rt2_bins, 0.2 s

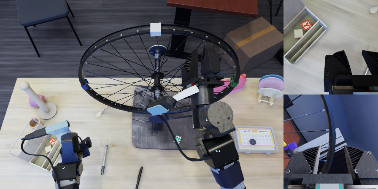R 413 -131 627, 95 4 30, -27 -35 90, 56. L 298 311 140, 60 22 -77, 37 -93 2, 45. Camera 7 1 1117, 48 3 -88, 2 -100 -3

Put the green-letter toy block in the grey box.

0 128 128 128 128 128 128 107 129 105 128 128 126 118 133
